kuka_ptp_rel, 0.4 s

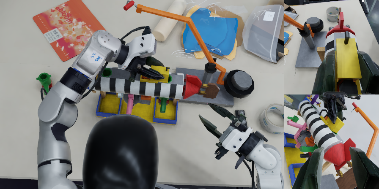R joints 17 -53 -28 -22 40 -26 46, 234 -175 233, 64 76 6, 58 -54 61, 32. L joints -104 31 -50 40 -43 34 -73, 338 -67 248, -8 -86 -50, -100 9 0, 23. Camera -101 -28 893, 50 1 -87, 3 -100 0

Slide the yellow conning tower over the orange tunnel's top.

R: GRIP(32.4)
L: PTP_REL {A1 0.63, A2 1.95, A3 0.00, A4 -0.65, A5 -0.02, A6 -0.66, A7 -1.32}
L: GRIP(16.6)
